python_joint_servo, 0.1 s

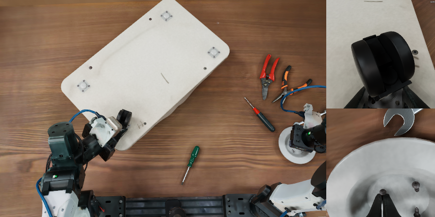R joints -40 98 46 -42 -6 -27, 188 -392 18, 1 12 -99, -26 -96 -12, 2. L joints 4 42 14 -14 42 35, 225 155 135, 61 -61 -50, -73 -68 -6, 33. Camera 33 26 909, 30 0 -95, -2 -100 -1
right.servo_j([-0.706, 1.702, 0.798, -0.741, -0.099, -0.466])
right.gripper.move(0.002)
left.servo_j([0.070, 0.737, 0.251, -0.253, 0.727, 0.606])
left.gripper.move(0.033)

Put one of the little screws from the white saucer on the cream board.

right.servo_j([-0.709, 1.709, 0.806, -0.742, -0.099, -0.470])
right.gripper.move(0.000)
left.servo_j([0.070, 0.718, 0.260, -0.257, 0.747, 0.593])
left.gripper.move(0.028)
